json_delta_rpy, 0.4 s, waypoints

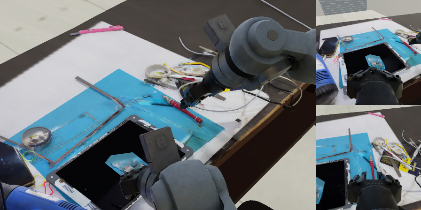R 511 -155 45, 55 -17 -82, -31 -95 0, 33. L 493 77 39, 66 -39 -64, -50 -87 1, 0. Camera 79 577 757, 44 -63 -65, -82 -57 0

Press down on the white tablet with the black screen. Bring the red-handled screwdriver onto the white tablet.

{"right": {"position": {"x": 0.1, "y": -0.2, "z": -0.8}, "rotation": {"roll": 0.0, "pitch": 0.0, "yaw": -0.1}}, "left": {"position": {"x": 2.0, "y": 0.9, "z": 0.6}, "rotation": {"roll": 0.4, "pitch": -0.4, "yaw": -0.1}}}
